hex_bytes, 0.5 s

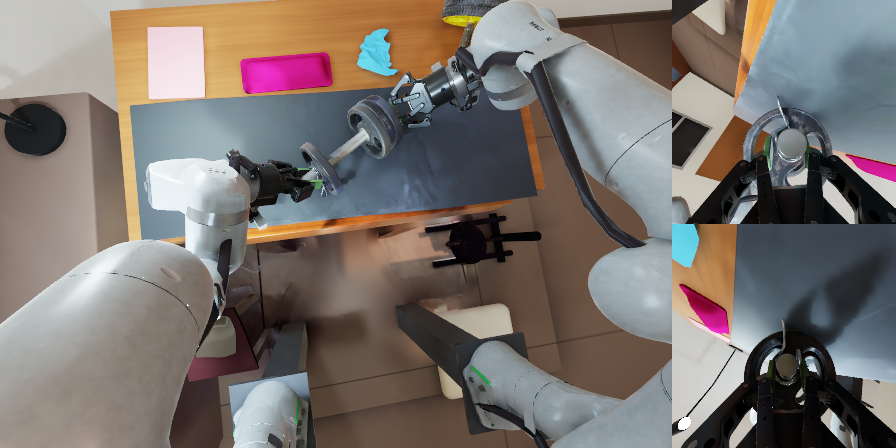R 187 661 340, -70 69 -19, 58 40 -71, 38. L -14 663 170, 75 63 21, -58 45 68, 45. Camera 737, 7 99 8, 100 -7 0

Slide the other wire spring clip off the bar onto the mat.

800800800800800800FF580C8137FA80180D804FF4
